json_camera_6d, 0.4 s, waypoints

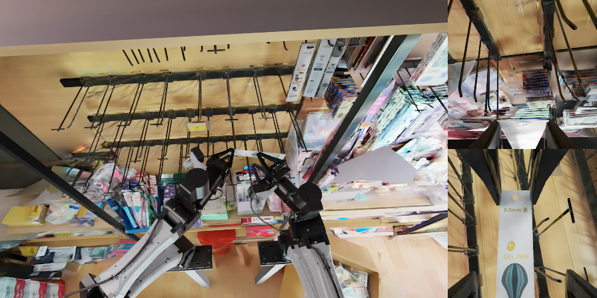R 106 41 725, -64 -68 37, 12 -55 -83, 67. L 18 18 733, 51 -66 55, 13 -57 -81, 33. Camera 1420, -2 -56 -83
{"right": {"position": [0.106, 0.041, 0.725], "rotation": [-0.762, 0.483, -0.430, 0.115, -0.553, -0.825], "gripper": 0.067}, "left": {"position": [0.018, 0.018, 0.733], "rotation": [-0.849, -0.487, 0.206, 0.130, -0.569, -0.812], "gripper": 0.033}}

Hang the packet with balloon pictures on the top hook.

{"right": {"position": [0.105, 0.043, 0.724], "rotation": [-0.759, 0.488, -0.432, 0.113, -0.554, -0.825], "gripper": 0.068}, "left": {"position": [0.018, 0.018, 0.733], "rotation": [-0.848, -0.488, 0.207, 0.129, -0.568, -0.813], "gripper": 0.028}}
